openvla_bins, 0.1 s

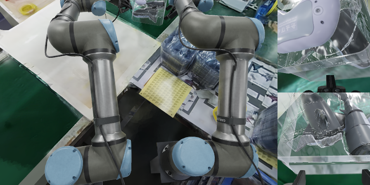R 172 -507 1078, -65 22 73, 19 -88 44, 88. L -46 -550 1080, 67 6 74, -16 98 7, 0. Camera 776, 3 -44 -90

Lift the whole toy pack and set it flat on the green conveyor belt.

128 129 129 128 128 128 255 128 128 129 128 128 128 0
